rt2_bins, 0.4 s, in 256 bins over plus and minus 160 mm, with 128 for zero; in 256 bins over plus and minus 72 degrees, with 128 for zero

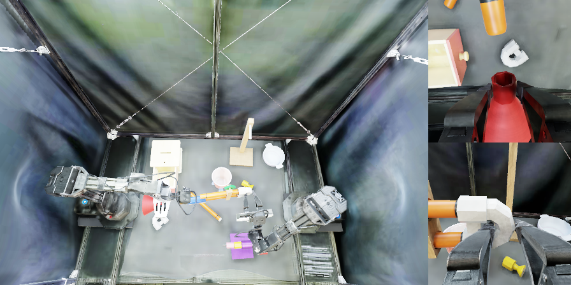R 33 -164 230, 99 14 1, 14 -99 5, 21. L -14 210 209, -3 5 -100, -100 -4 3, 30. Camera -228 11 1225, 45 -1 -89, 2 -100 3

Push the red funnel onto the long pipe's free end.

0 128 128 128 128 128 128 255 131 108 128 131 128 133 255
